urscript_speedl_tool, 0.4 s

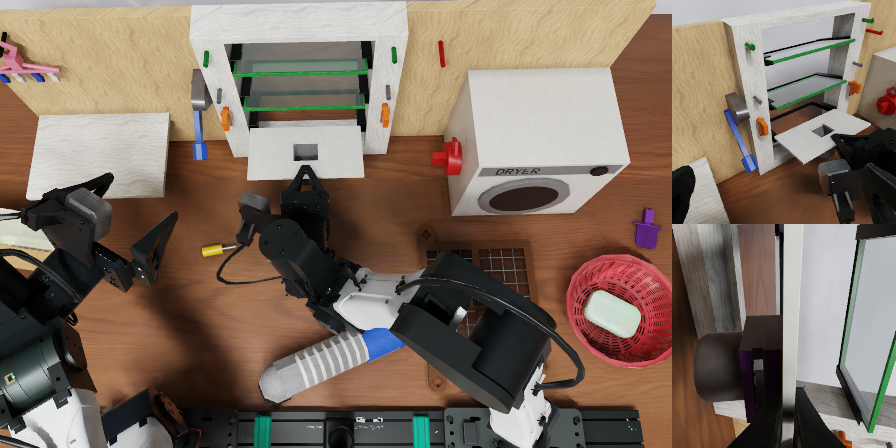R -45 787 356, -4 22 97, 1 -97 22, 5. L -230 612 242, 49 20 85, 86 2 -51, 90. Camera 914, 0 94 33, 100 0 0

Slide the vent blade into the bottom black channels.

speedl(in_tool([-0.001, -0.003, 0.025, 0.00, 0.00, -0.01]), a=5) # right
rq_move(255) # right
speedl(in_tool([0.000, 0.000, 0.000, 0.00, 0.00, 0.00]), a=5) # left
rq_move(1) # left
